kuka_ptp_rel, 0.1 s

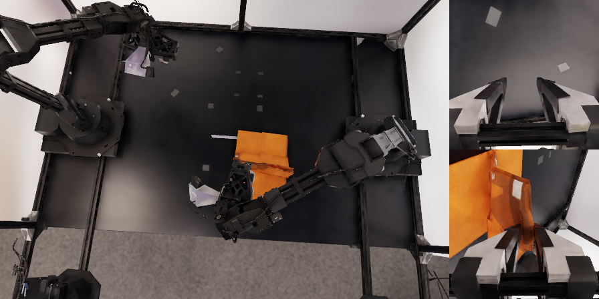R joints 31 46 -36 -36 119 29, -124 -40 146, 75 -25 -61, 64 5 77, 12. L joints 42 -8 36 4 59 139, 207 250 120, 9 0 -100, 16 99 1, 35. Camera -283 21 928, 26 1 -97, 6 -100 1

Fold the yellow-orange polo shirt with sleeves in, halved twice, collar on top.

R: PTP_REL {A1 0.47, A2 1.26, A3 -0.89, A4 0.52, A5 -0.17, A6 1.74}
R: GRIP(0.0)
L: GRIP(36.0)
